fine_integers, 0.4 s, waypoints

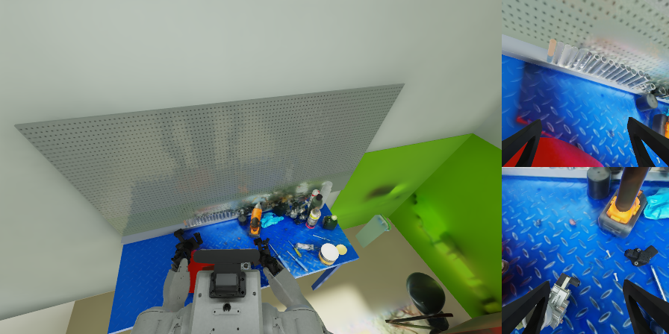R 406 -109 135, 63 32 -71, 39 -92 -7, 76. L 452 258 211, 80 2 -60, 32 -86 40, 89. Camera -51 -47 1318, 70 -2 -72, -1 -100 2
40588,-10894,13472,-26756,-5086,-10777,7626,45161,25804,21124,25328,7156,12684,8934

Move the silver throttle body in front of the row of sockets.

35421,-8018,11719,-25643,-10691,-8092,7626,45170,25807,20839,25324,7151,12688,8934
